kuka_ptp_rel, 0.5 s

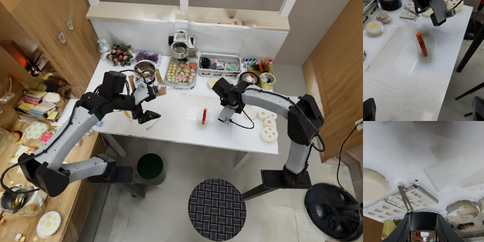R joints 44 112 85 -55 27 -108, 337 -176 91, 41 -23 -88, 50 87 1, 25. L joints -27 62 62 -45 36 31, 217 180 265, 25 -78 -58, -95 -30 0, 87. Camera -192 50 933, 46 3 -89, 3 -100 -2

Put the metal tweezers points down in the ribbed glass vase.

R: PTP_REL {A1 -5.95, A2 1.13, A3 0.25, A4 -0.20, A5 -3.72, A6 -1.62}
R: GRIP(24.1)
L: GRIP(88.0)
